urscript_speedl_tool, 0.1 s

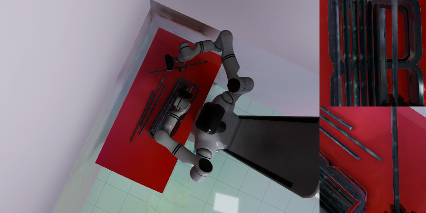R 133 1203 330, 0 100 -1, -20 1 98, 11. L 145 1264 38, 9 99 -6, 85 -11 -52, 11. Camera 1326, 0 100 4, 100 0 0

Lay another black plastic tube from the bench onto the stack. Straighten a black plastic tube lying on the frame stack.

speedl(in_tool([0.000, 0.000, 0.000, 0.00, 0.00, 0.00]), a=5) # right
rq_move(255) # right
speedl(in_tool([-0.002, 0.004, 0.004, -0.01, -0.01, 0.04]), a=5) # left
rq_move(151) # left
